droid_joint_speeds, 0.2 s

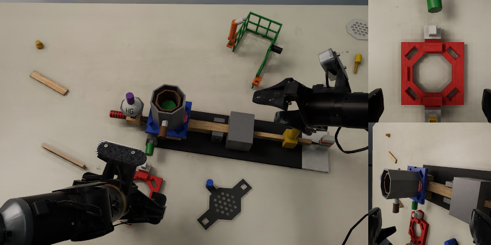R joints -5 86 -38 74 56 -45, 295 -149 165, 35 75 -57, -3 -59 -80, 90. L joints -62 78 -30 26 34 -65, 157 119 71, 33 -10 -94, -29 -96 0, 99. Camera -4 23 705, 44 -2 -90, -1 -100 1

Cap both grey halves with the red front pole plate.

[0.00, 0.00, 0.00, 0.00, 0.00, 0.00, 0.10, 0.05, 0.12, 0.02, 0.06, -0.13, -0.04, 0.00]
